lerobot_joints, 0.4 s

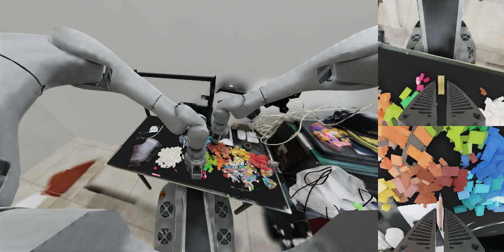R joints 34 -33 -136 -110 -13 -20 54, 399 -175 27, 33 -17 -93, 44 90 0, 17. L joints -32 19 128 -124 2 13 -55, 154 0 17, 0 0 -100, 0 100 0, 22. Base. Camera -107 25 597, 75 1 -67, 0 -100 -1
{"right_j1.pos": 33.9, "right_j2.pos": -32.9, "right_j3.pos": -136.3, "right_j4.pos": -110.1, "right_j5.pos": -13.4, "right_j6.pos": -20.5, "right_j7.pos": 54.1, "right_grip.pos": 14, "left_j1.pos": -31.5, "left_j2.pos": 18.7, "left_j3.pos": 127.8, "left_j4.pos": -124.4, "left_j5.pos": 2.2, "left_j6.pos": 12.6, "left_j7.pos": -55.2, "left_grip.pos": 19, "forward.pos": 0.0, "left.pos": 0.0, "turn_left.pos": 0.0}

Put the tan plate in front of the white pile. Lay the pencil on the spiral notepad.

{"right_j1.pos": 33.7, "right_j2.pos": -32.9, "right_j3.pos": -136.4, "right_j4.pos": -110.1, "right_j5.pos": -13.5, "right_j6.pos": -20.6, "right_j7.pos": 54.0, "right_grip.pos": 14, "left_j1.pos": -31.3, "left_j2.pos": 18.6, "left_j3.pos": 127.9, "left_j4.pos": -124.3, "left_j5.pos": 2.4, "left_j6.pos": 12.6, "left_j7.pos": -55.1, "left_grip.pos": 19, "forward.pos": 0.0, "left.pos": 0.0, "turn_left.pos": 0.0}
